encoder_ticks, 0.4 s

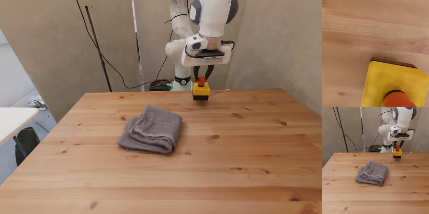R joints 20 -22 -15 -139 -6 107 50, 379 29 293, -18 -1 -98, 8 -100 0, 37. Camera 1018 -166 587, -82 -1 -57, 2 100 -4
2280,1800,1883,466,1977,3269,2622,37

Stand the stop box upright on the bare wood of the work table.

2281,1821,1876,433,1978,3322,2620,0
